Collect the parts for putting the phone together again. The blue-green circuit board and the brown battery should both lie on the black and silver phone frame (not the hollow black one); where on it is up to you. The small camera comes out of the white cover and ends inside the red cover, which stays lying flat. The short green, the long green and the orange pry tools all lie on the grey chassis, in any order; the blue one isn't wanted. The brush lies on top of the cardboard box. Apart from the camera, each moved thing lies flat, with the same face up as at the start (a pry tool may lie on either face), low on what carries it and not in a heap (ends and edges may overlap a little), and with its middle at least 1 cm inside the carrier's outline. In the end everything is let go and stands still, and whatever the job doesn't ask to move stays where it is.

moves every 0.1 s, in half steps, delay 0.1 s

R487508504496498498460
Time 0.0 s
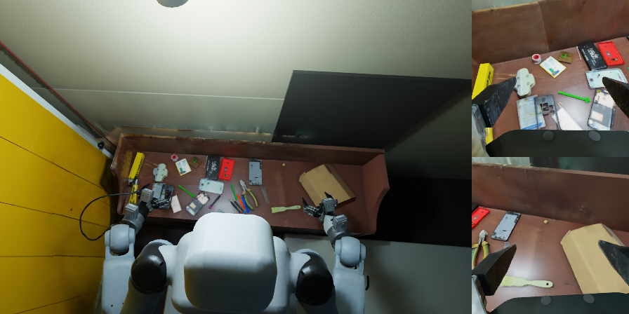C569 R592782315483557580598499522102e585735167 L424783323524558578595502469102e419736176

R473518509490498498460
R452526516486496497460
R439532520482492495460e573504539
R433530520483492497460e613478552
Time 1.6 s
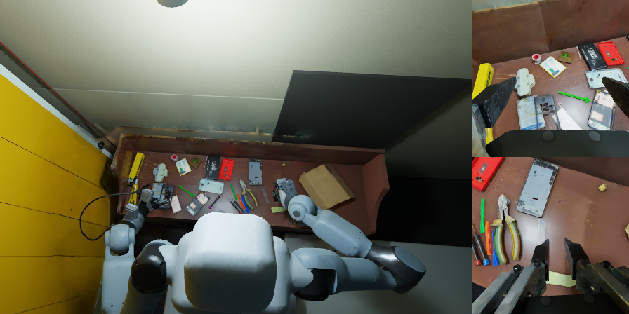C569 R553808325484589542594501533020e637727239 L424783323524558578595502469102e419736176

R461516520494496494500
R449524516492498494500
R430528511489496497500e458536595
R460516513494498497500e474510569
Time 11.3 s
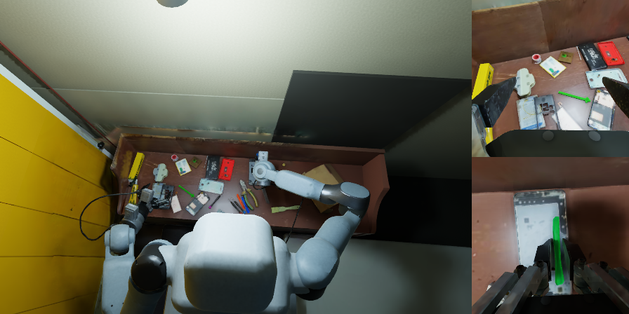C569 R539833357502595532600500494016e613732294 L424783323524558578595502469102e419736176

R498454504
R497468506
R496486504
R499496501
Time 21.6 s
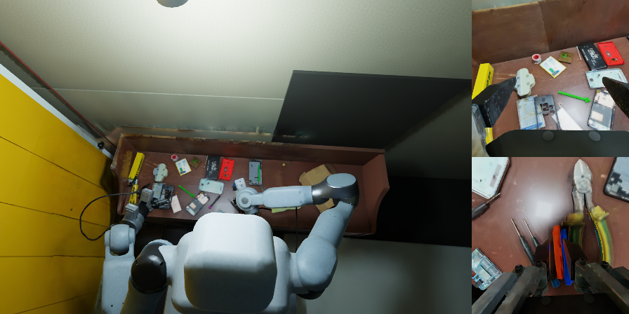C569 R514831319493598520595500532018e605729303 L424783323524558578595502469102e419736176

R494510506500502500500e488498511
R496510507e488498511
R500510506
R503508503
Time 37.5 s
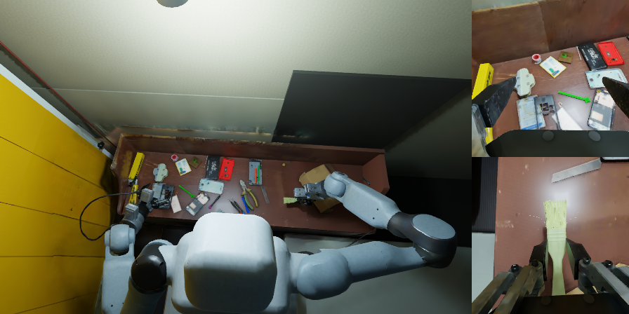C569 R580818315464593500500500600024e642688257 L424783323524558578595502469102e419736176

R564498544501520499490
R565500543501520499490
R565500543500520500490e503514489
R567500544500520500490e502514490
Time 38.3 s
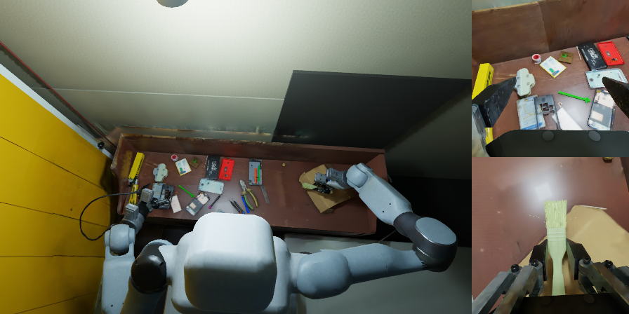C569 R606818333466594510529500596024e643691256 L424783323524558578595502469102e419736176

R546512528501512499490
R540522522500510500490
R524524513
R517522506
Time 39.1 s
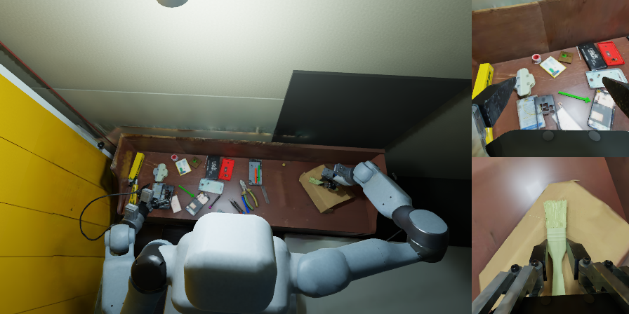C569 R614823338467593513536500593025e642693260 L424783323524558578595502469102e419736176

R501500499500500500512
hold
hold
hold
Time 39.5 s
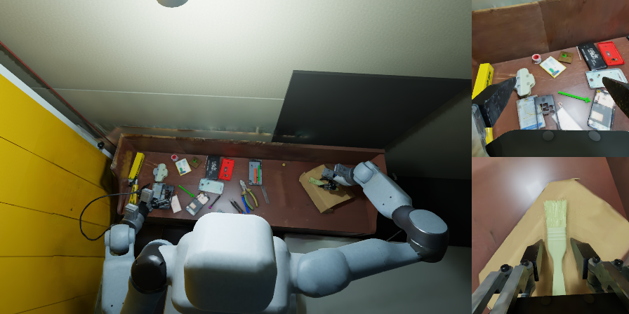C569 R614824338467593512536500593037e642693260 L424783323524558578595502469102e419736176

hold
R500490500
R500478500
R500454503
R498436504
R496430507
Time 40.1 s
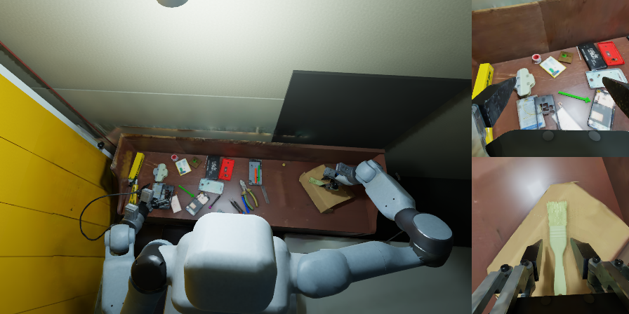C569 R615816337467594512536501593037e642692256 L424783323524558578595502469102e419736176

R494432506
R496460507
R496486507
Re500508494
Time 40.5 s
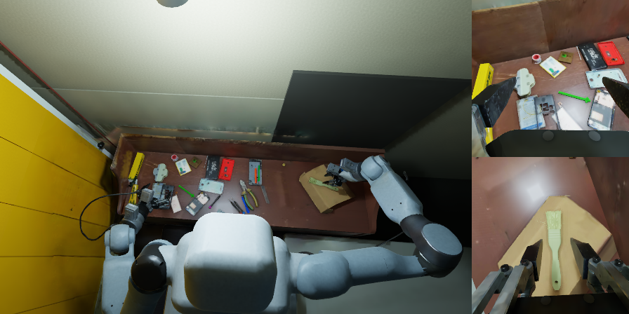C569 R614807338467593513536500593037e643691251 L424783323524558578595502469102e419736176

hold
hold
hold
hold
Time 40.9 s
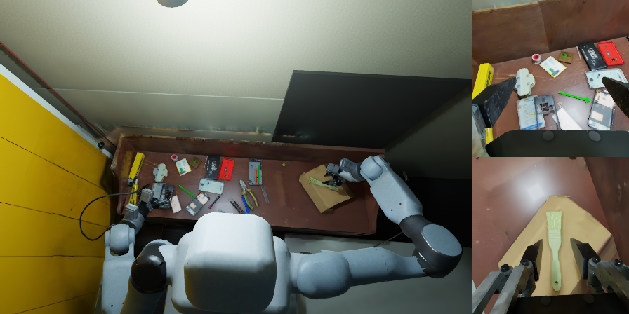C569 R614807338467594513536500593037e643691250 L424783323524558578595502469102e419736176

hold
L507508510497502500465
L511518520496504501465
L520530536491506503475
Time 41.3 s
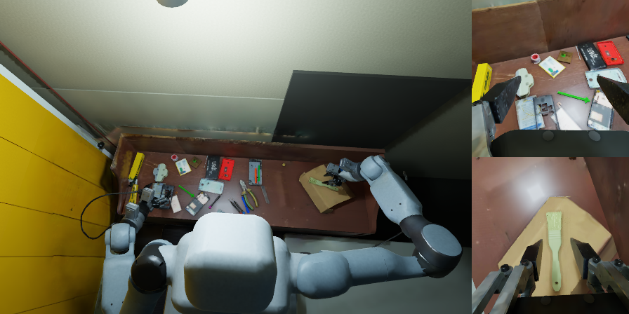C569 R614807338467593513536500593037e643692250 L425784325525559577595502468083e416737178

L527542546489508503493e421518564
L526534545491508503500e422508563
L524540540490508504500
L527542546490508504500
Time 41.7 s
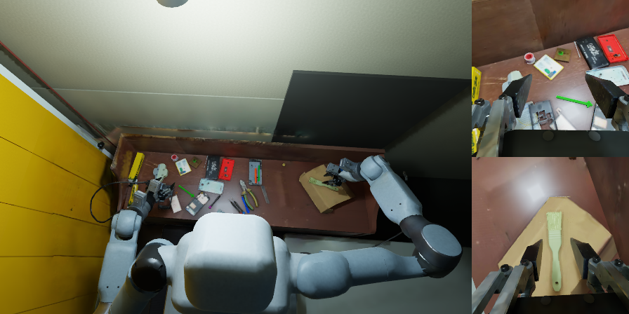C569 R614807338467593513536500593038e643692250 L429791333527565571593502463067e402741190

L530542552490508504500e434516590
L530544552487508504500e405480604
L529548547486510505500
L526548547487510507500
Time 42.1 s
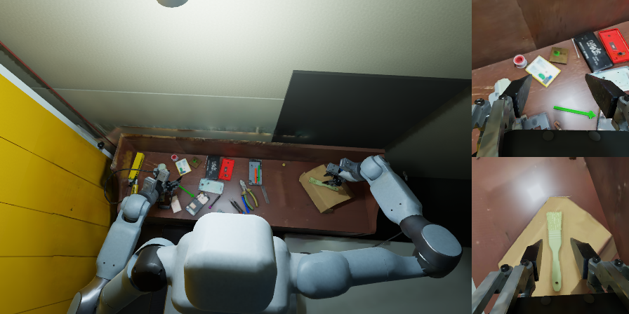C569 R614807338467593513536500593038e643692250 L435799343529571564591501458067e388742209

L526548547489510505500
L526548547488510508500
L524548549487508507500e460472623
L526546550488508508500
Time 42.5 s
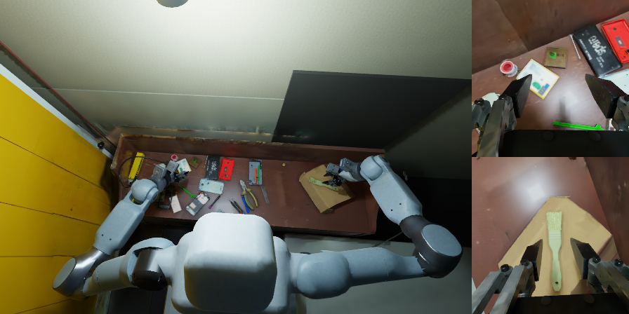C569 R614807338467593513536500593038e643692250 L442809354531578554587500451067e377737235

L523544553490508507500
L527544552490510507500
L519544549491508508500e503486599
L513540540493506507500
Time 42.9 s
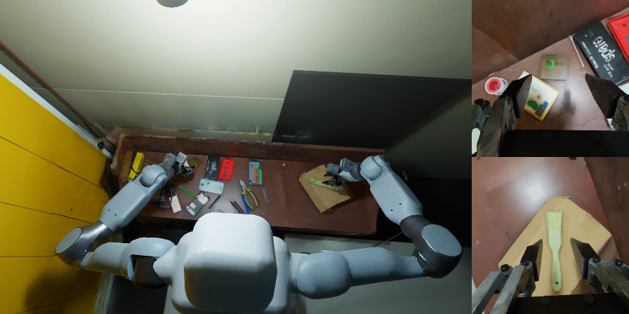C569 R614807338467593513536500593038e643692250 L447817363531582548585500447067e375735254

L509534533494504506500
L509526524494504503500
L505524514
L501522510
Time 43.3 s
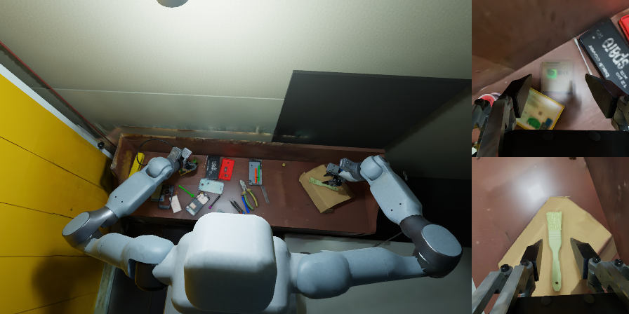C569 R614807338467593513536500593038e643692250 L450823369530585544583500444067e377734266

L504522507e501490524
L504516507e498482527
L497512508
L498510507
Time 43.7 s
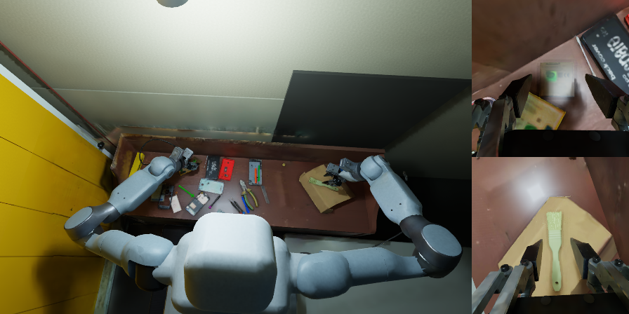C569 R614807338467593513536500593038e643692250 L450827370530585543583500444067e377733270

L500510506
L504512504e499486520
L503510503e499480523
L496506504
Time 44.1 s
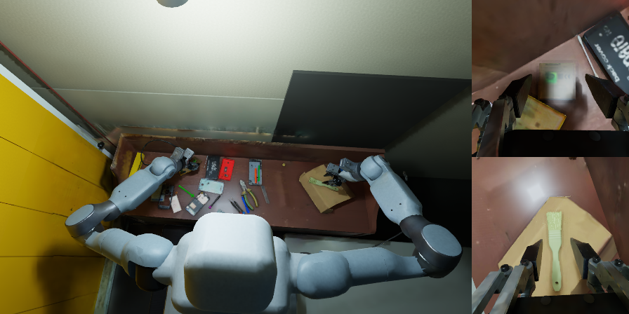C569 R614807338467593513536500593038e643692250 L451830371530585543583499444067e378732272

L496500504
hold
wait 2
L500504500500502500500
L500510497
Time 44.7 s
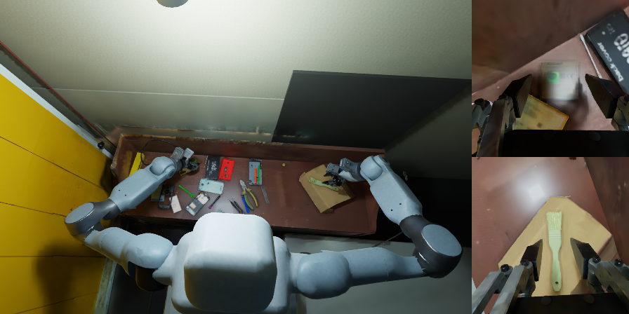C569 R614807338467593513536500593038e643692250 L451830371530585543582500443067e377731273

L502514496
L502512496500502500500e498488513
L503514494e498486516
L496512501
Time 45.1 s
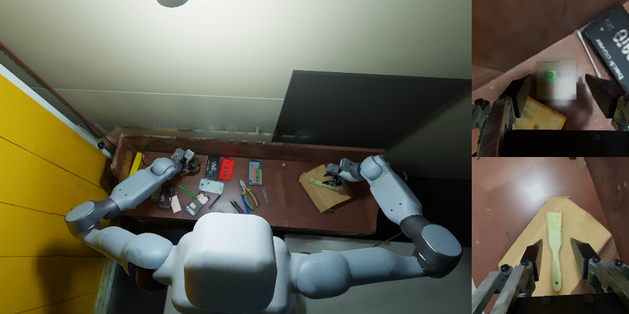C569 R614807338467593513536500593038e643692250 L451833370531585543582499442067e377730274

L499514501
L500510500
L501508499
L501508499e500488514
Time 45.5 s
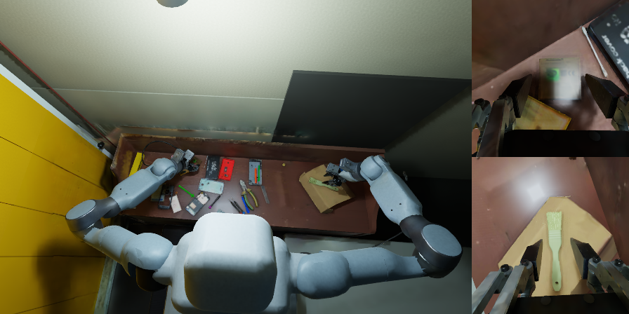C569 R614807338467593513536500593038e643692250 L450834371530585543582500443067e378730275

L503510497e501486516
L497508500
L496508501
L500500500
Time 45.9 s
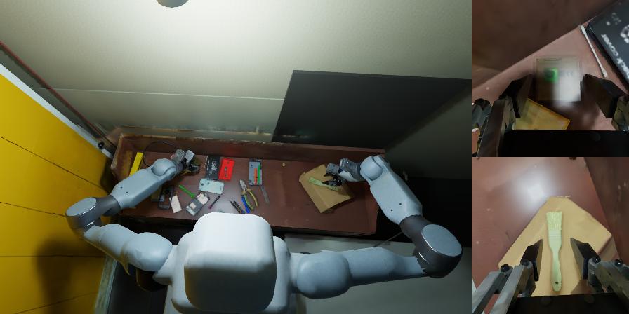C569 R614807338467593513536500593038e643692250 L451835371530585543582500442067e378728277

L500500500
hold
hold
L500502497500500500474
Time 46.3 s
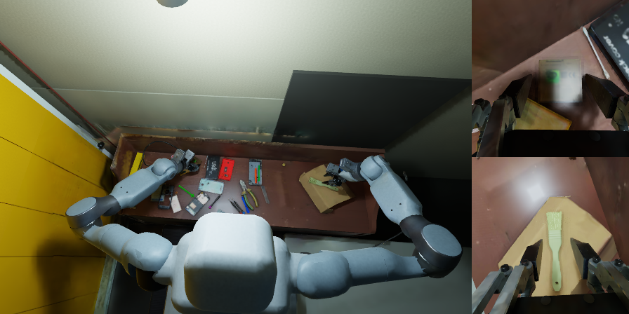C569 R614807338467593513536500593038e643692250 L451835371530585543582500443067e378728277

L500500497500500500474
L501500499500500500483
L503500497500500500490
L500490497500500500490
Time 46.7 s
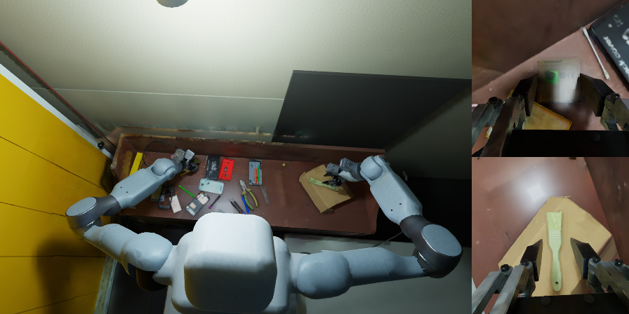C569 R614807338467593513536500593038e643692250 L451835371530585544582500443052e378728277

L500478497500500500490
L499462501
L500448506e486466502
L501464507e491474505
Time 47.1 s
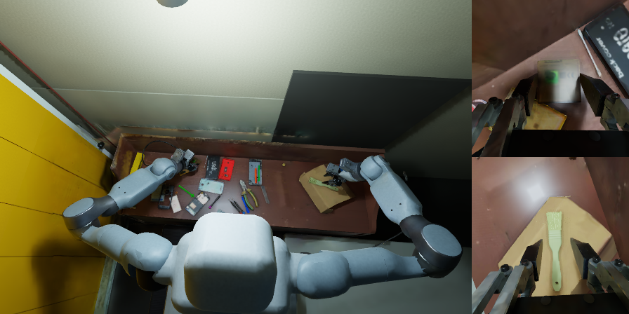C569 R614807338467593513536500593038e643692250 L451831370530585543582500443052e377726277

L500486506
hold
hold
hold
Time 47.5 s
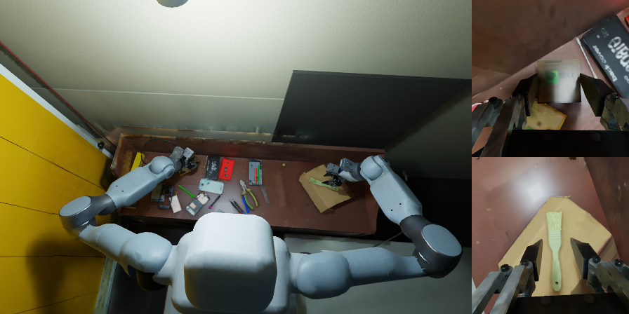C569 R614807338467593513536500593038e643692250 L451828371530585543582500443052e375723276

L500492489
L501488475
L503488451499502499490
L503488434
L504490444500502500490
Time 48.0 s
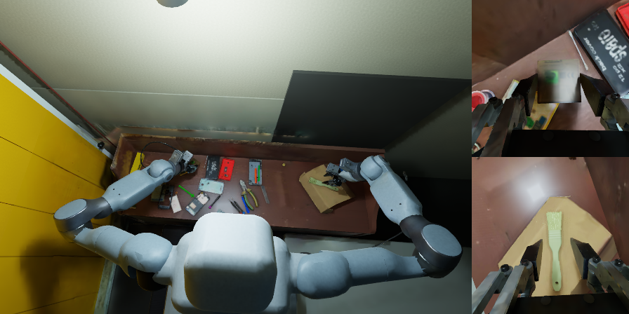C569 R614807338467593513536500593038e643692250 L450825363530585543582500442052e373720273

L509496439500504500490
L507498432500506497490
L503502425
L505502427500504500490
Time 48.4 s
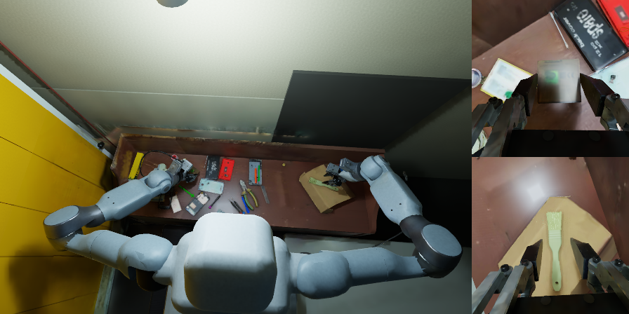C569 R614807338467593513536500593038e643692250 L451824350531585542580500440052e369714266

L508500424
L506500425499504499490
L506500425499506499490
L505500427
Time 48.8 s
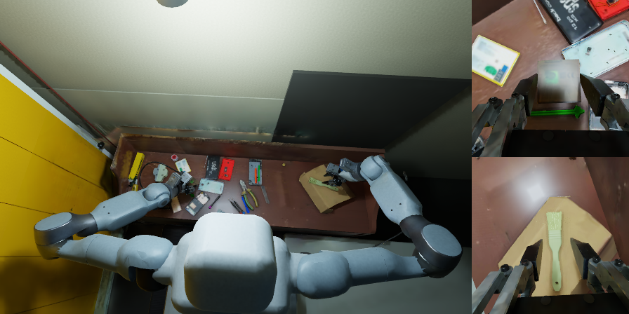C569 R614807338467593513536500593038e643692250 L451824336533585541578501438052e367709261

L503502425499504499490
L505502424499506499490
L505502424
L505502429499504499490
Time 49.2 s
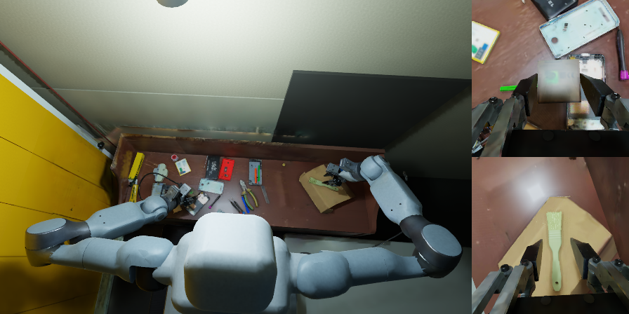C569 R614807338467593513536500593038e643692250 L451824323534585541577501436052e365704257

L506512436
L501520443
L502530459
L502536476
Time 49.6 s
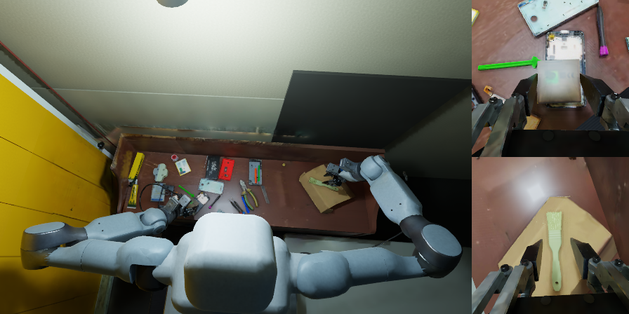C569 R614807338467593513536500593038e643692250 L452827311535585540575500434052e365702255

L500532492
L497526494
L499516499
L499510501
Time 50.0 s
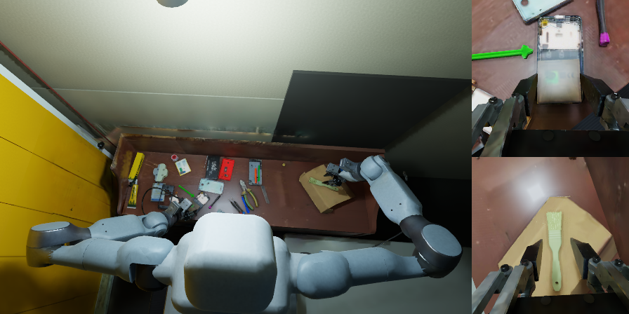C569 R614807338467593513536500593038e643692250 L452833309535585539575500434052e365705256

L499504501500502500514
L500500500500502500512
L500500500500500500508
hold
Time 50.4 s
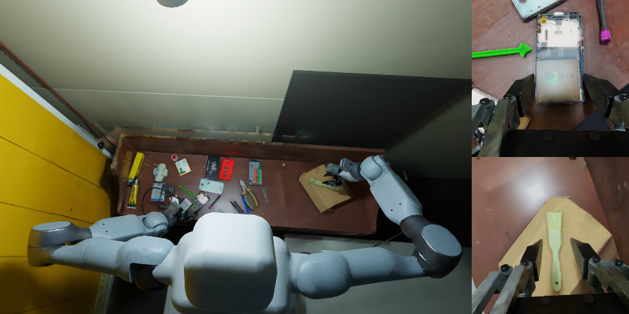C569 R614807338467593513536500593038e643692250 L452833309535585539575500434062e366706256

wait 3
L500490500
L500478500
L501466501
L501460501
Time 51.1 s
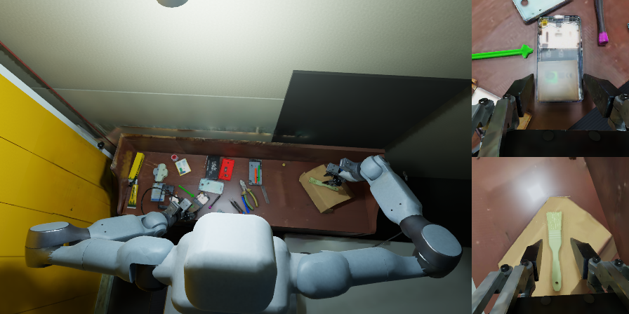C569 R614807338467593513536500593038e643692250 L452831309535585539575500434063e365704256

L501474501
L503490500
hold
hold
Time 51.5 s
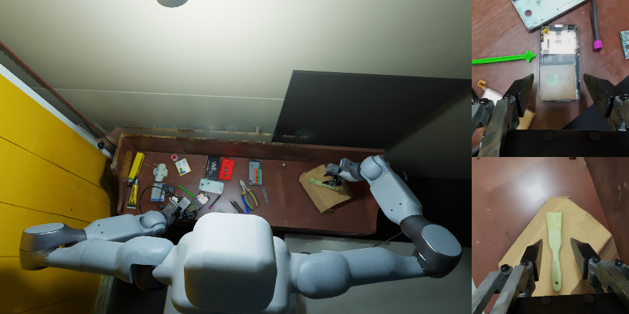C569 R614807338467593513536500593038e643692250 L452827309535585539575500434063e365701255

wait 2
L513496496500500500506
L526492492500500500506
L551490484496498501505
L566492479493494504500
L565488485
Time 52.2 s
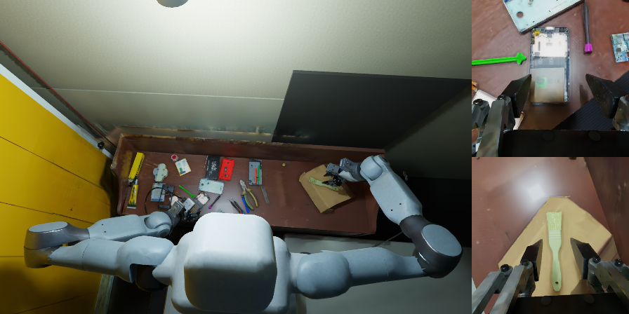C569 R614807338467593513536500593038e643692250 L458826307532587538577500436069e366706257

L564492483494496503500
L564500480491492508500
L578494481491494505500
L571496482490494504500
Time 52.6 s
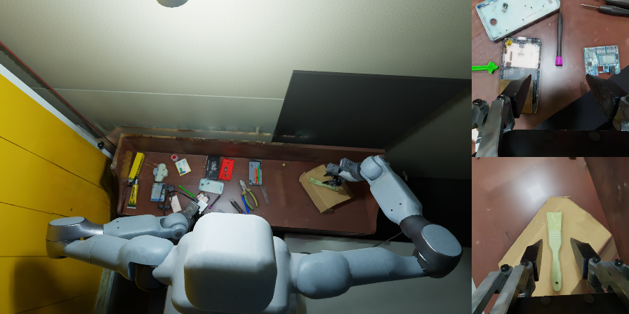C569 R614807338467593513536500593038e643692250 L470825303526590535580500440069e370720263

L560500487493494504500
L550502491494494503500
L538504491494496503500
L527510494
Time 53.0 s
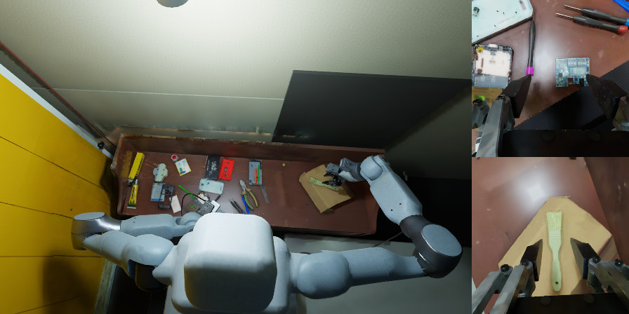C569 R614807338467593513536500593038e643692250 L482825300522593530582499443069e378735269

L520514495499498501500
L513516493e518514524
L510514493499498501500e515506530
L507510499
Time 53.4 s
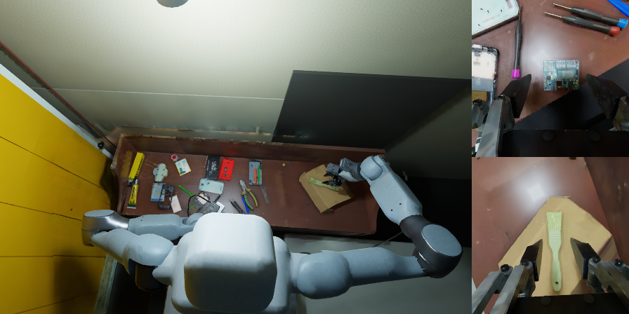C569 R614807338467593513536500593038e643692250 L486827299520593529583499444069e382740272

L507508499499498501500
L506510500
L504512502e507498519
L501512501e505494523
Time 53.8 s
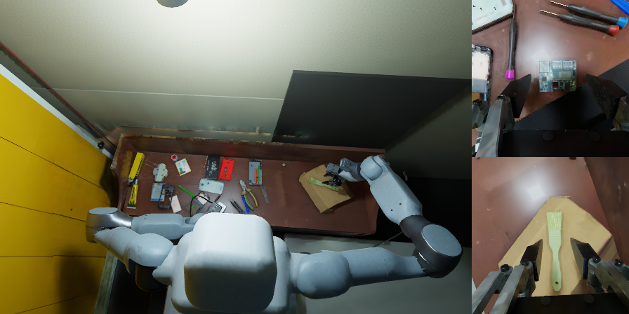C569 R614807338467593513536500593038e643692250 L487829298519594529583500445069e384742275

L500506500
hold
hold
hold
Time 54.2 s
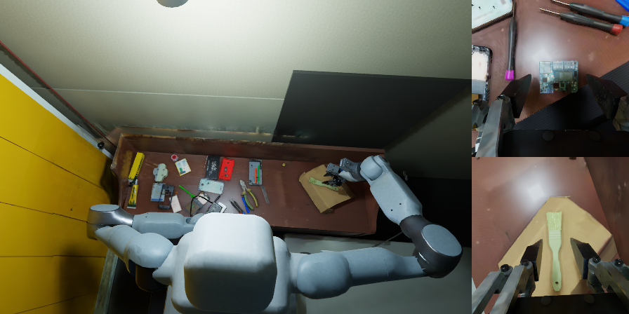C569 R614807338467593513536500593038e643692250 L487830298519594529583500444069e385741277

L500506500
L501512499500498500500
L500516497500496500500
L499512496
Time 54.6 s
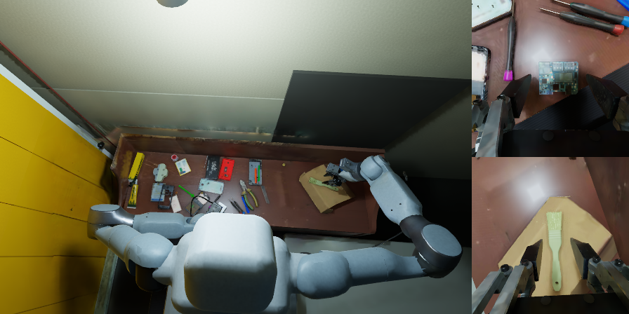C569 R614807338467593513536500593038e643692250 L488831299519594529584500445069e385741277

L497512497e504498510
L499514499e504496513
L499516501
L500512500
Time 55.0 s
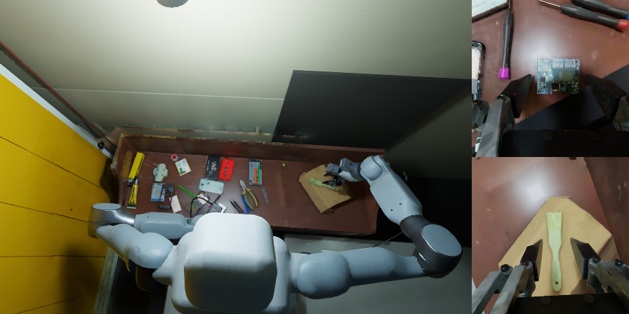C569 R614807338467593513536500593038e643692250 L487834298519594529584500446069e386741278

L500508500
L500506500
L500508500
L500508500
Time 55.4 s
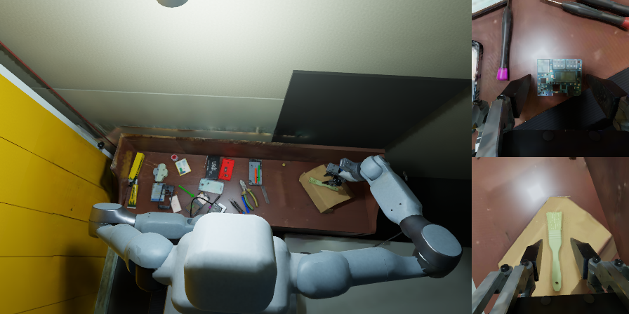C569 R614807338467593513536500593038e643692250 L487835298519594529584500446069e386741279

L500508497
L500508497
L500508497500500500474e503496511
L500500500500500500474
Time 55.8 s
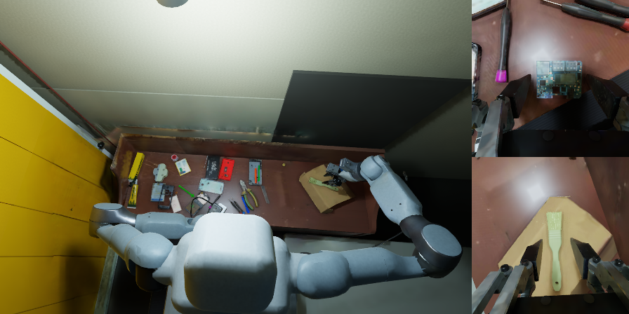C569 R614807338467593513536500593038e643692250 L488836299519593530584500446066e386742279

L500500500500500500481
L497498494500500500489
L497496494500500500489
L499498496499500501489
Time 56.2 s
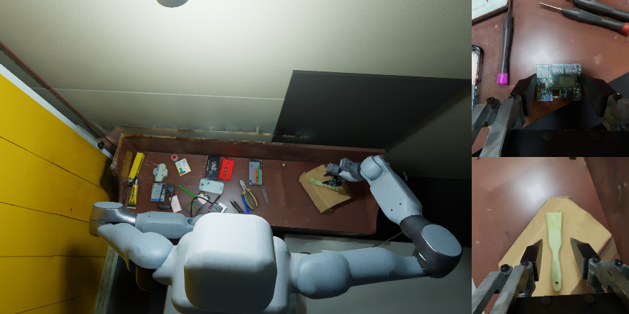C569 R614807338467593513536500593038e643692250 L488835299520593531584500446055e387741280

L499498499
L500498500497500503490
L500486500
L501474504
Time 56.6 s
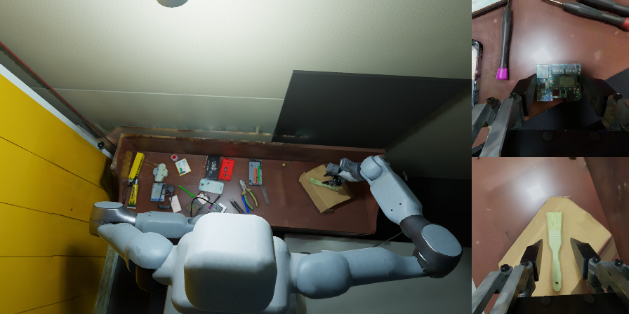C569 R614807338467593513536500593038e643692250 L487835298518594529585500447055e387741280

L501460501
L499452501
L503468503
L503488503
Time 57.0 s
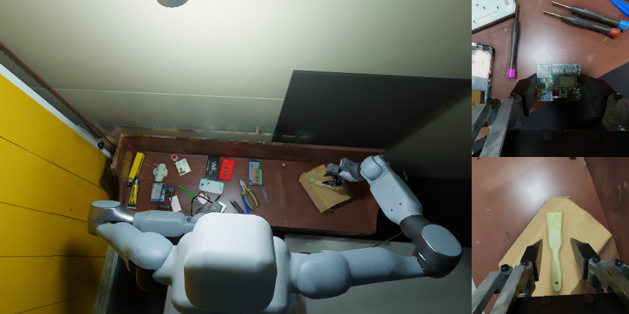C569 R614807338467593513536500593038e643692250 L488827298518594529585500447055e386740280

hold
hold
L487496510
L478492518
L460490533500504500490
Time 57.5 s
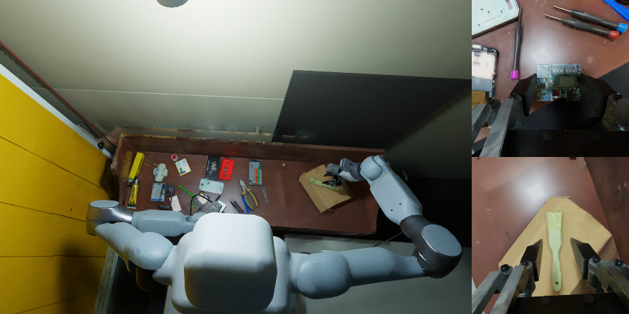C569 R614807338467593513536500593038e643692250 L486826300518594529584500447055e384737280

L449490543500510500490
L448492547501508501490
L449496545501510501490
L444500548503512500490e469434488
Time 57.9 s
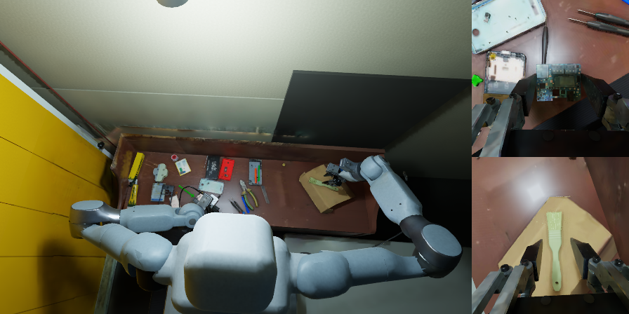C569 R614807338467593513536500593038e643692250 L477825308521594526580499440055e376725277

L435502554501512501490e471434487
L458502531500506503490
L462510533501506501490
L458518534500512500490
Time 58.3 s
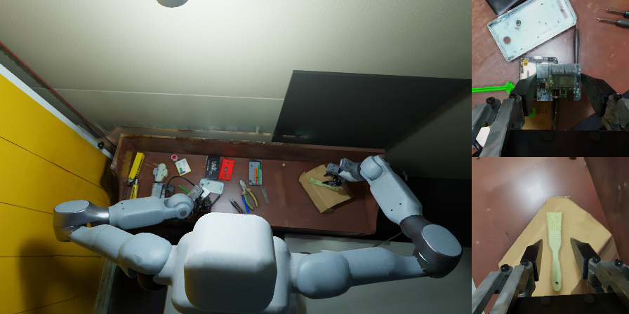C569 R614807338467593513536500593038e643692250 L469825315523594526576499435055e372716275

L457516530501504504490
L477522514
L490532504e507498519
L491534505e507498521
